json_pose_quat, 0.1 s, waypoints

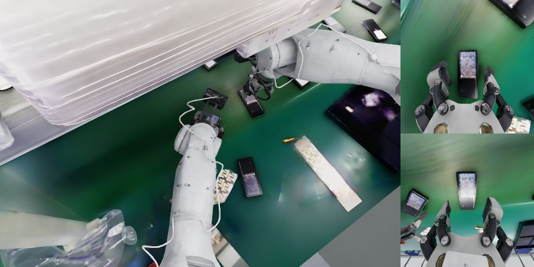R 583 -280 61, 17 -2 -99, -18 -98 -1, 79. L 577 -92 31, 44 -48 -76, -82 -56 -12, 77. Camera 294 127 753, 34 -22 -92, -53 -85 0
{"right": {"position": [0.583, -0.280, 0.061], "rotation": [0.005, 0.992, -0.089, 0.084], "gripper": 0.079}, "left": {"position": [0.577, -0.092, 0.031], "rotation": [0.107, 0.820, -0.456, 0.330], "gripper": 0.077}}

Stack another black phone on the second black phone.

{"right": {"rotation": [0.005, 0.992, -0.090, 0.084], "gripper": 0.078}, "left": {"position": [0.577, -0.092, 0.026], "rotation": [0.108, 0.820, -0.456, 0.330], "gripper": 0.078}}
